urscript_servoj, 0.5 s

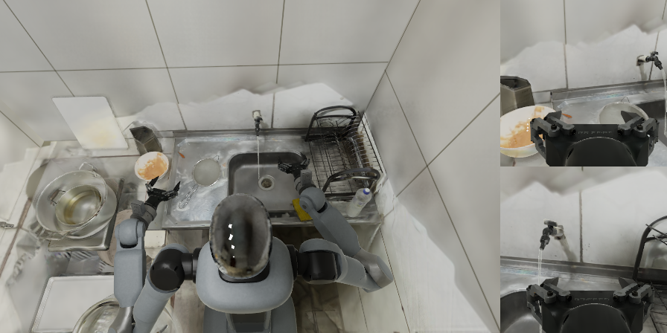R joints -66 43 16 131 57 -34 32, 539 -214 280, 95 16 -28, 16 -99 0, 102. L joints 108 -61 -75 -134 -42 34 25, 421 330 289, 92 -28 -26, -29 -96 1, 102. Camera -193 -18 1344, 53 -1 -85, -3 -100 -1
servoj([-1.1575, 0.7563, 0.2880, 2.2804, 0.9870, -0.5924, 0.5538]) # right
rq_move(0) # right
servoj([1.8891, -1.0728, -1.3122, -2.3451, -0.7387, 0.5989, 0.4292]) # left
rq_move(0) # left

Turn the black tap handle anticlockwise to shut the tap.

servoj([-0.7450, 0.9475, -0.0317, 2.2017, 1.1503, -0.7228, 0.9654]) # right
rq_move(34) # right
